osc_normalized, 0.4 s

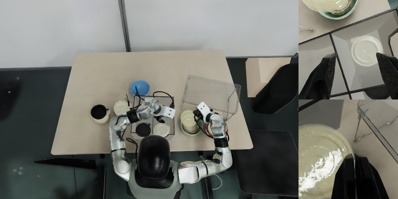R 344 -218 145, 58 53 -62, 72 -69 8, 3. L 287 -50 186, 1 -47 -88, -94 29 -17, 52. Camera -122 11 1078, 50 3 -86, 5 -100 -1

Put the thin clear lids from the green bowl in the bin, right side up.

[0.015, 0.135, 0.240, 0.157, -0.203, -0.027, 1.00, 0.071, 0.036, 0.219, -0.308, 0.243, 0.246, -0.27]
